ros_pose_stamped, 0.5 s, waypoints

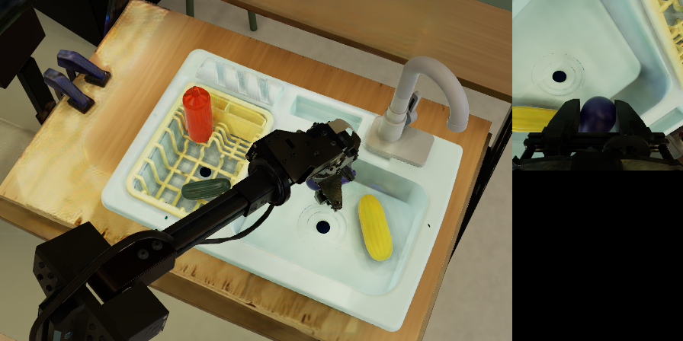R 404 -128 98, 26 6 -96, 59 78 20, 34. Camera 44 -220 830, 41 20 -89, 43 -90 0
pose: {position: {x: 0.4035, y: -0.1283, z: 0.0985}, orientation: {x: 0.321, y: 0.937, z: 0.069, w: 0.116}}
gripper: {position: 0.0339}

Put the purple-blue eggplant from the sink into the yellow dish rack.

pose: {position: {x: 0.4010, y: -0.1182, z: 0.1096}, orientation: {x: 0.309, y: 0.942, z: 0.065, w: 0.115}}
gripper: {position: 0.0000}
